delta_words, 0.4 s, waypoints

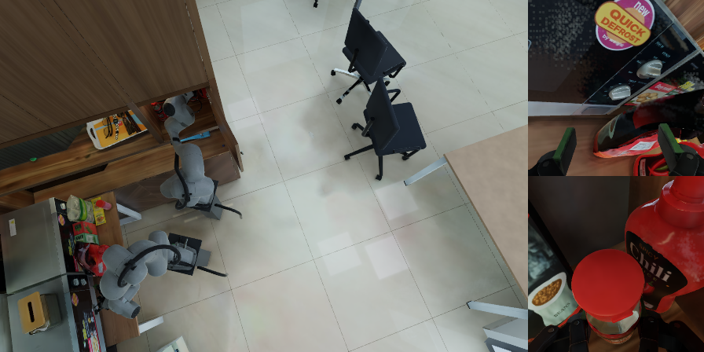R -453 1577 1049, 11 62 78, 99 1 -15, 48. L -1021 1935 -132, -89 34 30, 0 -66 75, 91. Camera 2121, 0 95 30, 100 0 0

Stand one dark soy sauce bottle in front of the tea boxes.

R left 2 up 21 near 17 tipaway 0 close 40 L tipaway 0
